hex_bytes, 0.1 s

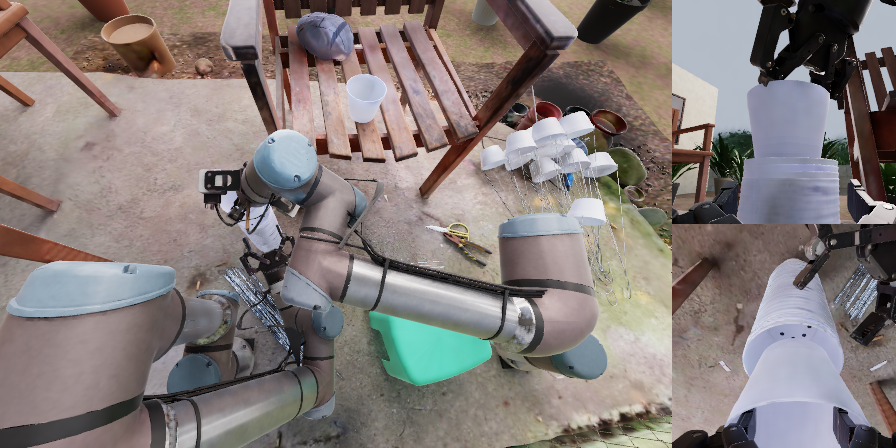R -223 488 262, -54 81 23, -39 -1 -92, 64. L -196 575 211, -40 -31 86, 90 2 43, 88. Camera 844, 2 93 38, 100 -3 0

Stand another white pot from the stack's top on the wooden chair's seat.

7D18027C5800800800000800800800800800800000
